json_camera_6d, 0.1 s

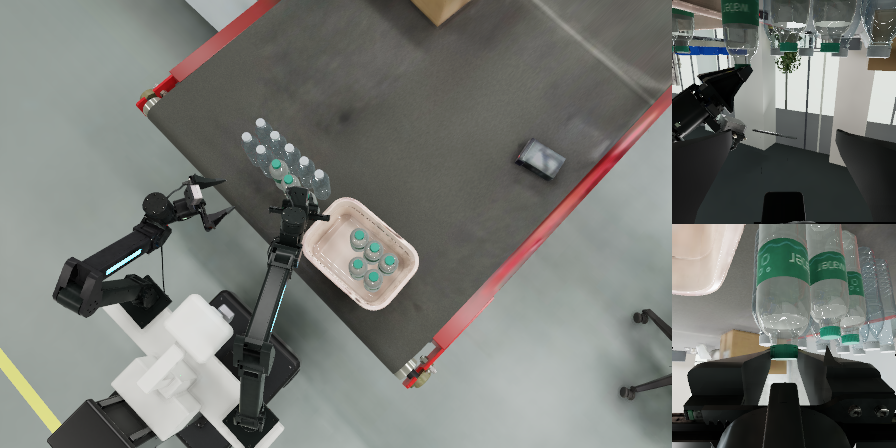R -91 -80 1302, 16 -69 70, -99 -16 6, 27. L -312 -83 1272, 93 -33 14, -35 -91 22, 83. Camera 1488, 0 -23 -97
{"right": {"position": [-0.091, -0.080, 1.302], "rotation": [-0.075, 0.703, 0.707, -0.985, -0.163, 0.057], "gripper": 0.027}, "left": {"position": [-0.312, -0.083, 1.272], "rotation": [-0.057, 0.259, 0.964, -0.352, -0.909, 0.224], "gripper": 0.083}}

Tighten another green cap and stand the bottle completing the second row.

{"right": {"position": [-0.091, -0.082, 1.313], "rotation": [-0.076, 0.698, 0.712, -0.988, -0.149, 0.041], "gripper": 0.000}, "left": {"position": [-0.312, -0.082, 1.271], "rotation": [-0.058, 0.256, 0.965, -0.343, -0.913, 0.221], "gripper": 0.084}}
